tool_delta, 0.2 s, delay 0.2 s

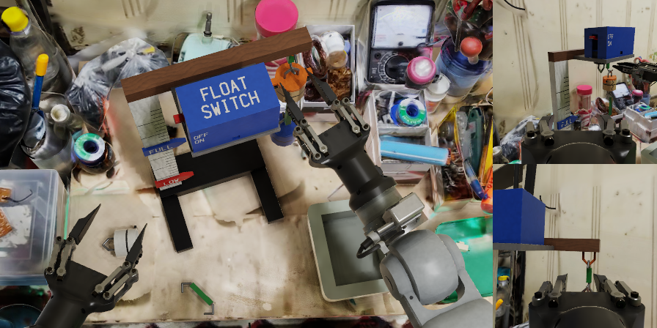R 71 813 431, -53 -13 84, 85 -4 53, 40. L -165 838 242, 37 23 90, 92 2 -38, 66. Camera 1148, 0 93 36, 100 0 0

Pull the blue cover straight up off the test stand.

R527500493522492494510 L567502513478495508485
